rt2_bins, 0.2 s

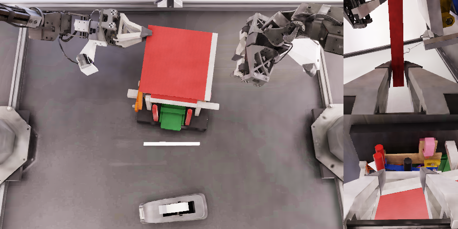R 157 -145 158, 6 35 -94, -99 16 0, 37. L 248 60 138, -14 -99 -1, 22 -2 -98, 12. Camera -161 14 798, 30 -2 -96, -1 -100 1

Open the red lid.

0 128 128 128 128 128 128 101 121 129 143 124 101 128 210
